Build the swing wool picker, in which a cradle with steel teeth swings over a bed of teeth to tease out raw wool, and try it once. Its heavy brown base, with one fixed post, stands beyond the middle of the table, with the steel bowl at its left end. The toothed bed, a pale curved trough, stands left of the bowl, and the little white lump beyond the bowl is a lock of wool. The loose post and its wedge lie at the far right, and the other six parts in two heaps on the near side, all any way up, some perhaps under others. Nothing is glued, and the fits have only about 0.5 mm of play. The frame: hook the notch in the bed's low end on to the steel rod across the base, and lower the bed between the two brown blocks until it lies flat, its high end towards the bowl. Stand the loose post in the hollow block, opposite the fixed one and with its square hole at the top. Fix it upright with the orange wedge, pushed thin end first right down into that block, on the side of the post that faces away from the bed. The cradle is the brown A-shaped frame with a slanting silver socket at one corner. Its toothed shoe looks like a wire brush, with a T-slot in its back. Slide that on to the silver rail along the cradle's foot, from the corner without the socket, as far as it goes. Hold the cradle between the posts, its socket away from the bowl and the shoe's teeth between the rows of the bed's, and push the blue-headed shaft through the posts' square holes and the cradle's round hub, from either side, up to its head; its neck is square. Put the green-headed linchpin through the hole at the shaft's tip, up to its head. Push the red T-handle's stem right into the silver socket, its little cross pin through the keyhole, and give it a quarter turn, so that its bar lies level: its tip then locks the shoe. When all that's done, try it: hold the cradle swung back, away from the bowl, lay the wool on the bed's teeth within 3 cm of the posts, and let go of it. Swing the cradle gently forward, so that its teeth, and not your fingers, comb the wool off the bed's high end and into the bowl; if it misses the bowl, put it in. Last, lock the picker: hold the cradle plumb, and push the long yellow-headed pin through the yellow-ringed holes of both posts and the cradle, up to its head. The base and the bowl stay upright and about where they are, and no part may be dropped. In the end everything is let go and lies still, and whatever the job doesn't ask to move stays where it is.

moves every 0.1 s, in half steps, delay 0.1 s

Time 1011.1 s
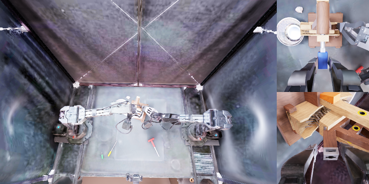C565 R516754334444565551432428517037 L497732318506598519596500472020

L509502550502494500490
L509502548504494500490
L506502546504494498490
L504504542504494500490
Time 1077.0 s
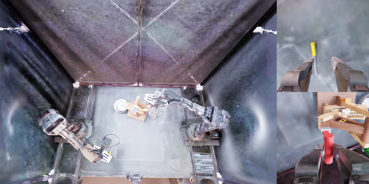C565 R528724329480598505406479525013 L446774250508598515412500547034

R506522500505502522490 L523508475
R508526502507502526490 L523508475
R508528504507502528490 L519506479
R506530504507502528490 L513514489
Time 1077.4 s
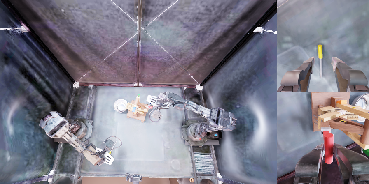C565 R528727328467594508409466524013 L449775247508599515412500547034

R504530506509502528490 L508522498
R502530506509502528490 L506532504
R502530508509504528490 L503542512
R500530508507504528490 L499542514
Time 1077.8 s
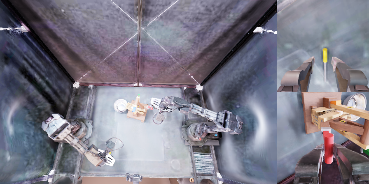C565 R529732328453587513416451521013 L451780246509599514412501548034

R500530508507504528490 L499536516
R498530508509504528490 L499528514
R496530506509506528490 L499522512
R494532508509508528490 L497516514
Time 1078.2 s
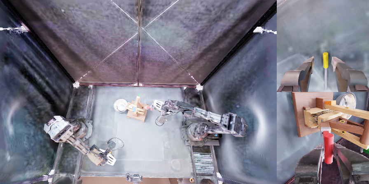C565 R529737328439577519425437519013 L451785246509599514412501548034

R494532508509506528490 L497510512
R493532510511508527490 L497506512
R493534510513508525490 L497504510
R491532513513508525490 L497504510
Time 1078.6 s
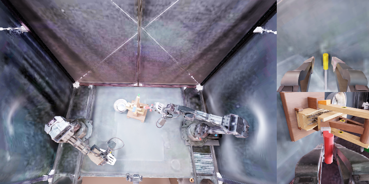C565 R527742328427563526438423515013 L451786247509599514412501548034

R491532513511508525490 L497504510
R491532515509506526490 L496504508
R491530515507506528490 L498500504
R489530515507500528490
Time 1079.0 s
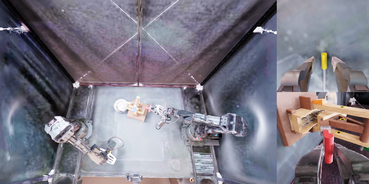C565 R525746329420551531450414513013 L451786248508599514412501547034

R489526513507496526490
R493522512505498518490
R493520510503500516490
R493518510503500516490
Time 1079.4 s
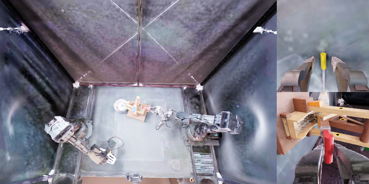C565 R523749330413539531461408508013 L451786248508599515412500547034

R492518508503498516490
R494512508501500512490
R494512506501500510490
R496514506501500510490
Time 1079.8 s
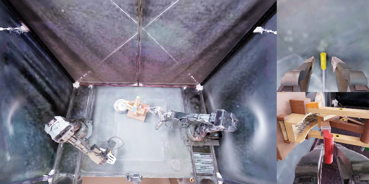C565 R522751330410532530468405506013 L451786248508599515412500547034

R498510506500500508490
R500506504
R502504504
R502504504
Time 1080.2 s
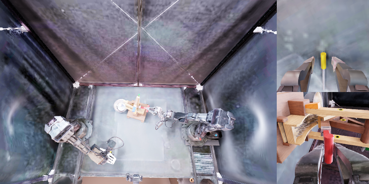C565 R521752331409529530471404505013 L451786248508599514412501547034

R502504504
R502504504
R502504502
R502502504
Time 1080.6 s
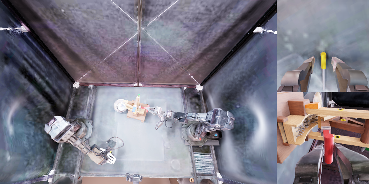C565 R521752331409529530471404505013 L451786248508599514412501547034

R502502504
hold
hold
hold
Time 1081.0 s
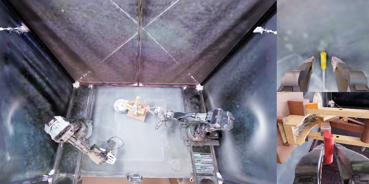C565 R521752331409529530472404506013 L451786248508599514412501547034

hold
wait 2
L500500502502498500466
L500502500502498500466
L500500500500500500480
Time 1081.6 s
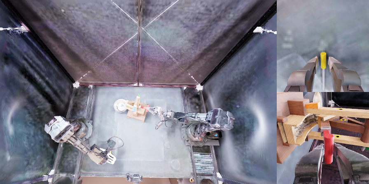C565 R521752331409529530472404506013 L451786248508599515411500546011

L500502498500502500490
L500502498500502500490
L502500498500500500490
R502496500498502496490 L504480500498500498490
R504492498497502490490 L506458502496500496490
R508482496495502482490 L517448513487498487490
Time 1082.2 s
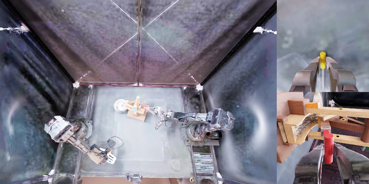C565 R522751331410531530470405506013 L451784248509599515411501546010

R512478495493502474490 L527448521479494479490
R514474495492504468490 L534460536476492471490
R516472495492504466490 L538468544474490467490
R516470495492504466490 L541470548476492463490
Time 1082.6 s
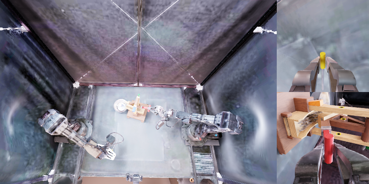C565 R525747330418549531453413513013 L457775254527596500412525540011

R514468495494502464490 L543468548476490461490
R512466495494500464490 L545466548478490459490
R510464495490500468490 L543468550482492459490
R508472496493500476490 L543466548484494459490
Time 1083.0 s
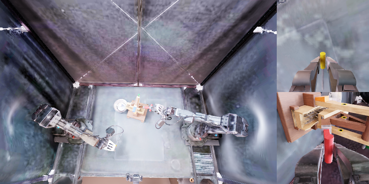C565 R527743329429564530438423517013 L464769261547588491417547531011

R504480496495498480490 L543464548484494457490
R500488496499498488490 L545462550488492457490
R498492498502498494490 L547462552488490457490
R496496498 L551462553490490456490
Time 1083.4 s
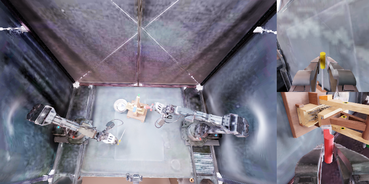C565 R528740329434570528433428520013 L472762270569571486432570522011

R496494498 L551464557492490458490
R496494498 L534476540497492472490
R496494498 L532480542499492474490
R496496496 L536480546499490472490
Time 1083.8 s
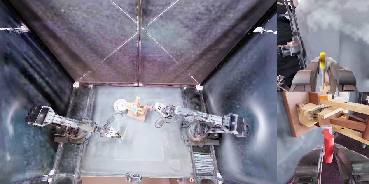C565 R528740329435570528432429519013 L480755278584553488449585515011

R496496498 L537482550499490474490
R496498498 L533486552501492478490
R498498498 L528490547501494482490
R498496498 L526488543501496486490
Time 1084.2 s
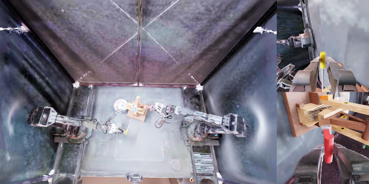C565 R528740329435570528432429518013 L485752286591541493460591512011

R498496500 L524492537501496488490
L522492529501498490490
R498496500 L519492519500498492490
L517492517
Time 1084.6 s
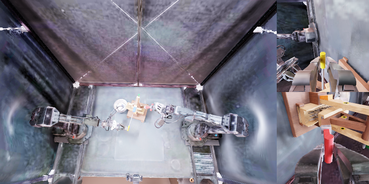C565 R528740329435570528432429518013 L488751292593536494464593511011

L515496515
L513496519
L513498517502500496490
L513496519
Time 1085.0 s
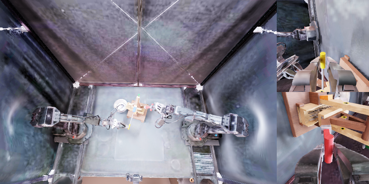C565 R528740329435570528432429518013 L489750294593535495465593511011

L515496517
L513498511
L510498507
L508496504
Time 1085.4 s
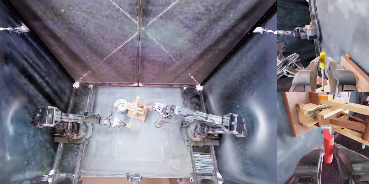C565 R528740329435570528432429518013 L490750296594535495466593511011

L508498504
L508496504
L506496504
L506498502
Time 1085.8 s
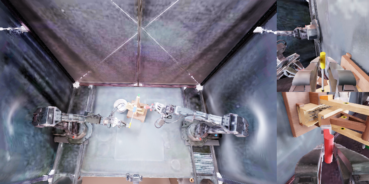C565 R528740329435570528432429518013 L490750296594535495466593511011

L504500502
hold
hold
hold
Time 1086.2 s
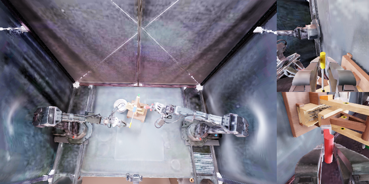C565 R528740329435570528432429518013 L491750296594534495467594511011

hold
L500502504498502498490
L500500508496502498490
L501502510
L502500506496502500490
L502500506
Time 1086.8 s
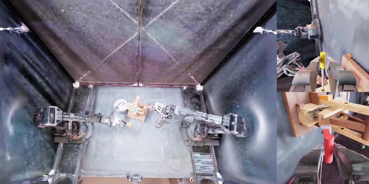C565 R528740329435570528432429518013 L491750298594534494467594510011

L502500504
L502500504
L500502502
L500500504
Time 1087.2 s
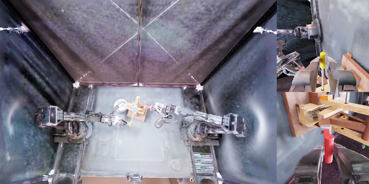C565 R528740329435570528432429518013 L491750299594534493467594509011

L502500506
L502500506
L502498506
hold
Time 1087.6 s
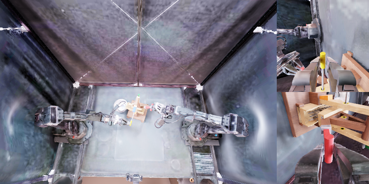C565 R528740329435570528432429518013 L492750300594534493467594509011

hold
hold
hold
L500500504498500502490
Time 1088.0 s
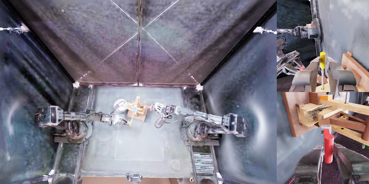C565 R528740329435570528432429518013 L492750300594534493467594509011

L503500510500498506490
L501500512
L501500514
L501498518
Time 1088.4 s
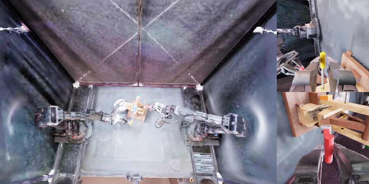C565 R528740329435570528432429518013 L492750301593536493465593509010

L501498520
L503500522
L505500522
L503500520
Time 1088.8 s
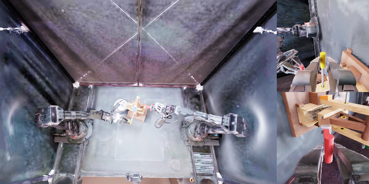C565 R528740329435570528432429518013 L493750304593536493465593509010

L503500520
L503498522
L503500522
L503500522
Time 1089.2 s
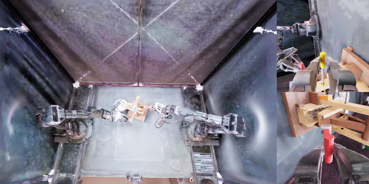C565 R528740329435570528432429518013 L493750306593536493465593509010

L503498524
L503500518
L503500520
L503500522
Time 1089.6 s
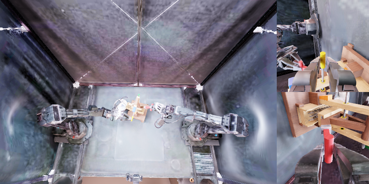C565 R528740329435570528432429518013 L494750309593536493465593509010

L503500524
L503500522
L503500518
L501500512
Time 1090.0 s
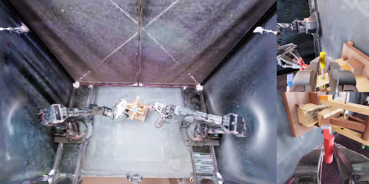C565 R528740329435570528432429518013 L495750312593536493465593509010

L500500508
L500498506
L498500506
L500498504
L500498504
L498498504
L498500504
hold
L500500504
L500500504
L500498504
hold
R500500500500500500518
R500500500500500500518
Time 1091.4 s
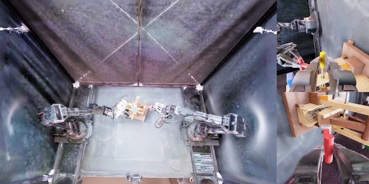C565 R528740329435570528432429518021 L495750312593536493465593509011

R500502500500500500514
hold
hold
hold
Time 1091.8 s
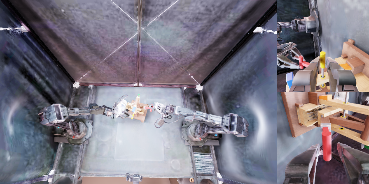C565 R528740329434570529432429518029 L495750313593536494464593509011

hold
L502500504
L504500508
L505502514500498500490
L505502518
L505500520
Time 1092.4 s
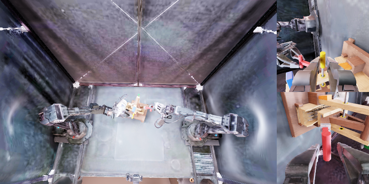C565 R528740329434570529432429518029 L495750314593536494464593509011

L505502520
L505502516
L503500518
L503500518
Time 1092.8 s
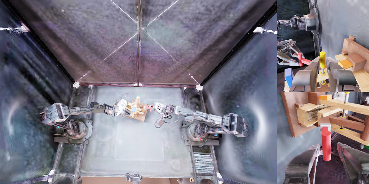C565 R528740329434570529432429518029 L496750316593536494464593509011

L505500522
L505500524
L503502524
L505500524
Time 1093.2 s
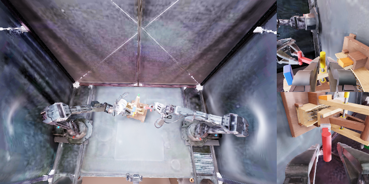C565 R528740329434570529432429518029 L497750318593536493464593510011

L505500526
L505500528498496500490
L503500524
L503500518
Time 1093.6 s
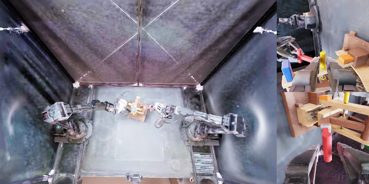C565 R528740329434570529432429518029 L497750321593537493464593510011

L503498514
L501500512
L501500512
L501500512
L501500512
L501502512
L501500512
L501502512
L500500500500500500490
L500500500
hold
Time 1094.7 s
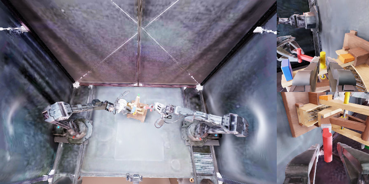C565 R528740329434570528432429518029 L498750321593536493464593510010

hold
L500498502500500498514
L500500502500500500512
L500498502500498500509
